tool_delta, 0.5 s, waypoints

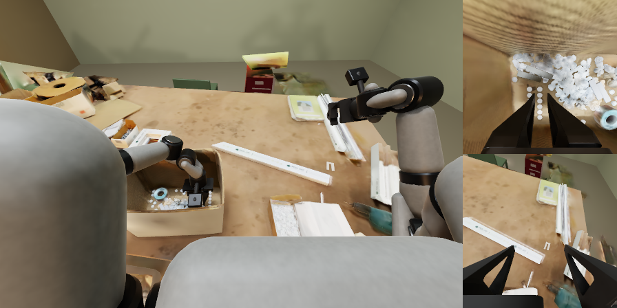R 366 315 492, 12 65 75, 98 -21 2, 89. L -114 593 322, 0 95 -32, -100 -2 -5, 21. Base. Camera 659, 0 72 70, 100 0 0

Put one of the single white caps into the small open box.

R500500500500500500500 L484497548501500500501 B500500500
